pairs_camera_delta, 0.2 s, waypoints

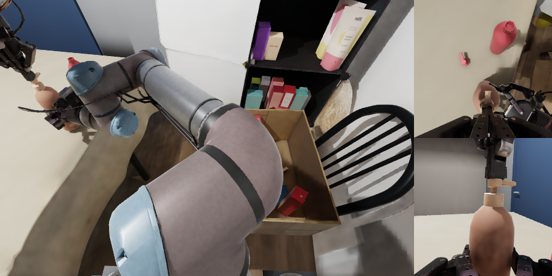R -491 -103 632, -90 -21 38, 40 -76 52, 56. L -493 -174 539, 0 59 80, 100 -7 5, 1. Camera 559, -2 -57 -82

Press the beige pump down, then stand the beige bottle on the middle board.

R: rotation rx=+0.1 ry=-0.1 rz=+0.0 grip=-40 | L: position x=+1 y=+3 z=+3 rotation rx=+0.0 ry=+0.0 rz=-0.1 grip=-1
